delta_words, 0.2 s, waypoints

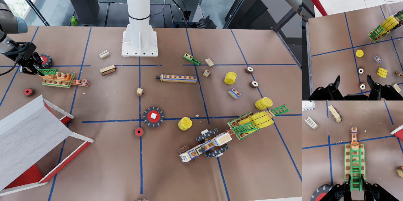R -592 610 453, 19 98 -3, -9 -1 -100, 32. L 791 443 388, 1 99 -10, -99 3 16, 87. Camera 700, 4 90 42, 100 -5 0

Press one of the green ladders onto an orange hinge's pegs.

R left 12 up 7 away 2 tipnear 1 tipright 16 close 10 L open 1
